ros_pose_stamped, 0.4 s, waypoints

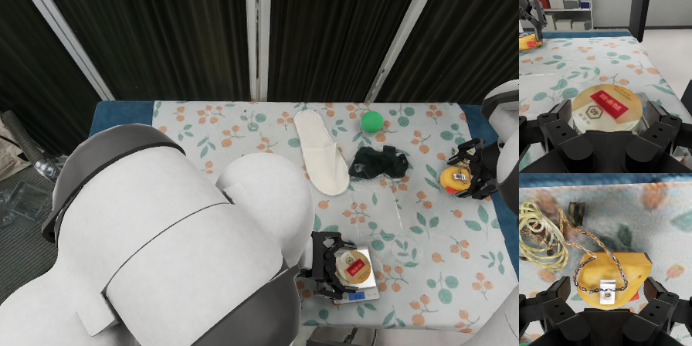R 490 -473 26, -5 33 -94, -100 -9 2, 85. L 238 -194 40, 0 -92 -38, -100 0 0, 85. Camera 96 25 864, 40 2 -92, 7 -100 2
right_pose: {position: {x: 0.4901, y: -0.4730, z: 0.0263}, orientation: {x: -0.725, y: 0.668, z: 0.131, w: 0.105}}
right_gripper: {position: 0.0845}
left_pose: {position: {x: 0.2381, y: -0.1940, z: 0.0395}, orientation: {x: 0.588, y: -0.588, z: 0.393, w: 0.392}}
left_gripper: {position: 0.0850}

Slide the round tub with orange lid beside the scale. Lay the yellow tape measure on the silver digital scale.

right_pose: {position: {x: 0.4875, y: -0.4696, z: 0.0266}, orientation: {x: -0.730, y: 0.660, z: 0.129, w: 0.118}}
right_gripper: {position: 0.0850}
left_pose: {position: {x: 0.2403, y: -0.1956, z: 0.0339}, orientation: {x: 0.591, y: -0.592, z: 0.388, w: 0.386}}
